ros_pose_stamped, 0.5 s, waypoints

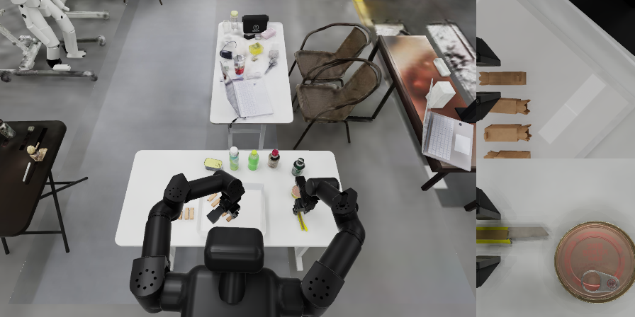R 458 -325 24, 0 0 -100, 19 -98 0, 41. L 420 33 58, 1 0 -100, 71 71 0, 30. Camera -91 -18 1378, 54 2 -84, 4 -100 0
right_pose: {position: {x: 0.4583, y: -0.3249, z: 0.0236}, orientation: {x: -0.995, y: -0.097, z: 0.001, w: 0.000}}
right_gripper: {position: 0.0411}
left_pose: {position: {x: 0.4197, y: 0.0335, z: 0.0578}, orientation: {x: 0.382, y: 0.924, z: 0.001, w: 0.003}}
left_gripper: {position: 0.0304}

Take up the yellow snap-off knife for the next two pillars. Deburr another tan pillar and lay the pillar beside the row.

right_pose: {position: {x: 0.4589, y: -0.3236, z: 0.0119}, orientation: {x: -0.995, y: -0.097, z: 0.002, w: 0.000}}
right_gripper: {position: 0.0420}
left_pose: {position: {x: 0.4190, y: 0.0329, z: 0.0217}, orientation: {x: 0.382, y: 0.924, z: 0.001, w: 0.003}}
